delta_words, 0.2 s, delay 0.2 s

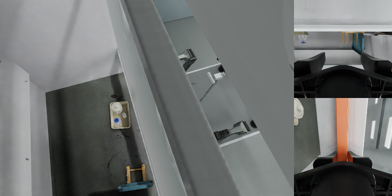R -126 1031 626, -94 12 -31, -12 -99 -4, 21. L 306 1252 146, -94 14 -31, 32 1 -95, 86. Camera 1325, 0 92 39, 100 0 0

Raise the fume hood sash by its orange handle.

R right 24 up 189 away 8 tipnear 5 tipleft 15 close 5 L left 1 up 4 near 1 tipaway 0 close 4
